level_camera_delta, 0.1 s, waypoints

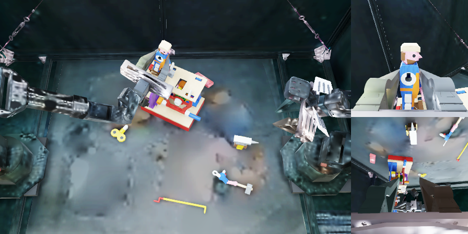R 278 739 375, -63 75 21, -31 1 -95, 36. L -34 715 554, 45 0 89, 88 20 -44, 31. Camera 961, 1 89 45, 100 -1 0

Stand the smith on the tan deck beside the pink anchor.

R500500501500500500499 L492502504493500490469
